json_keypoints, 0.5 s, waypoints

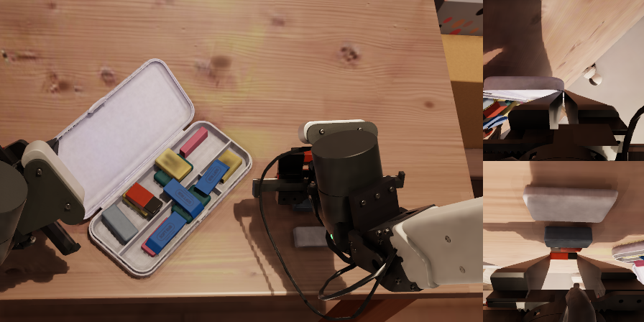R 328 -204 22, 75 1 -66, -3 100 -1, 39. L 311 98 74, 84 -28 -45, 53 57 63, 2. Camera -22 4 696, 45 -16 -88, -6 -99 15
{"right": {"points": [238.1, -205.9, 101.3, 328.6, -233.9, 21.9, 326.9, -174.8, 21.2]}, "left": {"points": [210.2, 131.9, 128.4, 317.3, 104.2, 80.8, 305.6, 91.6, 66.9]}}

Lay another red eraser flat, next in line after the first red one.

{"right": {"points": [238.5, -206.3, 99.7, 331.0, -239.6, 22.6, 329.6, -170.0, 22.2]}, "left": {"points": [210.2, 132.0, 128.4, 316.8, 103.6, 80.2, 306.2, 92.2, 67.6]}}
